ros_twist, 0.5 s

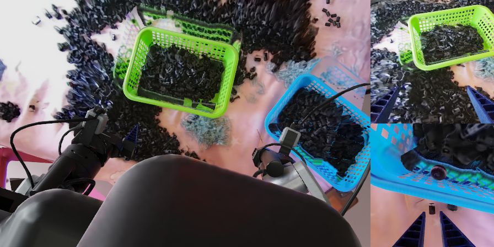R 274 -211 22, 37 -5 -93, -13 -99 0, 23. L 235 219 157, 79 -12 -60, -15 -99 0, 103. Camera 139 9 1035, 15 5 -99, 29 -96 0

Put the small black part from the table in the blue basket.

right_twist: {linear: {x: 0.005, y: -0.002, z: -0.014}, angular: {x: 0.00, y: 0.00, z: 0.00}}
right_gripper: {position: 0.000}
left_twist: {linear: {x: 0.000, y: 0.000, z: 0.000}, angular: {x: 0.00, y: 0.00, z: 0.00}}
left_gripper: {position: 0.103}
